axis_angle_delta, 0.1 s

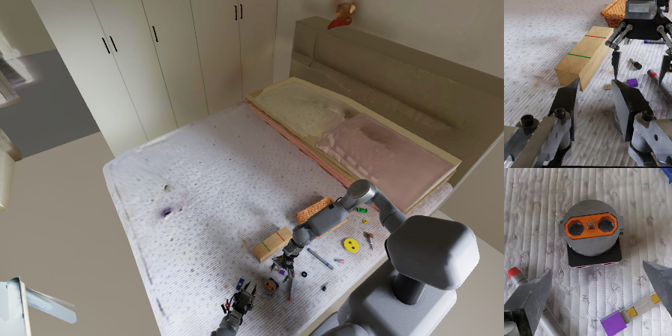R 406 91 80, -6 50 -87, 99 12 0, 83. L 410 252 218, 46 -82 -35, -89 -44 -15, 29. Camera 41 520 1495, 56 -40 -73, -58 -81 0

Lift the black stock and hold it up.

right position: 0.4 0.3 -0.5; rotation: -0.45 -0.71 0.53 0.5; gripper: 8.4
left position: 0.2 0.2 0.2; rotation: -0.45 -0.49 0.74 0.6; gripper: 3.0
